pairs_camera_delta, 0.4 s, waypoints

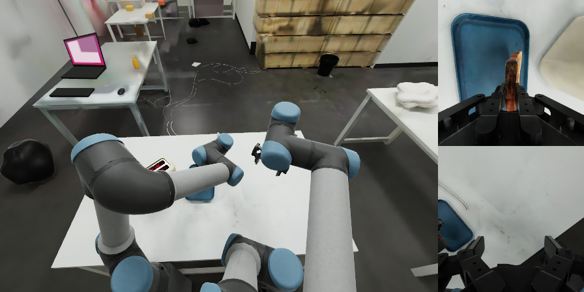R 194 88 744, 1 64 77, 79 47 -40, 85. L -94 143 1018, -43 58 69, -90 -30 -31, 13. Camera 973, -1 -66 -75

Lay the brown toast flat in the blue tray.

R: position x=+0 y=+0 z=+0 | L: position x=-1 y=+6 z=+4 rotation rx=-0.1 ry=+0.0 rz=+0.3 grip=-1
